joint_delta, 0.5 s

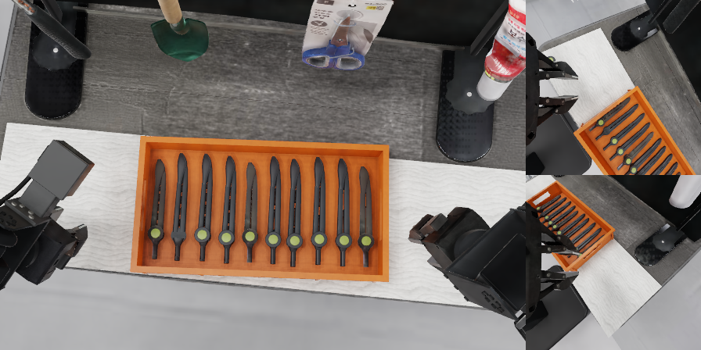R joints -30 -54 56 -105 -142 4 -63, 406 -210 125, 17 19 -97, -65 -72 -25, 31. L joints -34 53 -56 -104 78 63 30, 394 235 85, 29 -9 -95, -52 -85 -8, 30. Camera 298 -21 950, 21 2 -98, 9 -100 0

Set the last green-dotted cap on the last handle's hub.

R500500500500500500500501 L380538384524326582229501
